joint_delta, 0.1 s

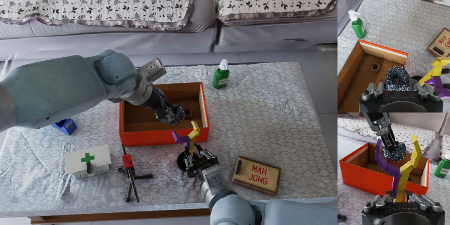R joints -8 38 -60 122 72 -10 59, 505 -87 134, 84 21 -50, 32 -94 14, 25. L joints -56 -74 107 -77 -98 24 26, 586 -42 191, 16 -47 -87, -95 -32 0, 44. Camera 116 -3 967, 52 -2 -85, -5 -100 0

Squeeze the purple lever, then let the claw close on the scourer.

R496502495492492508497475 L500499500500500500500456
